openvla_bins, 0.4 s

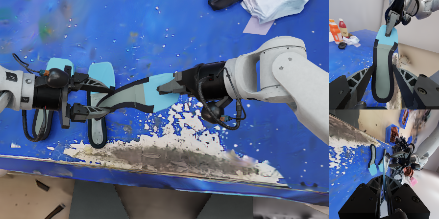R -8 -41 730, -81 8 58, -59 -11 -80, 5. L -121 -22 774, 92 9 39, 12 87 -48, 49. Camera 927, 0 -31 -95

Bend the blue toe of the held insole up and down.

128 128 130 130 169 113 0 128 127 125 128 91 140 19
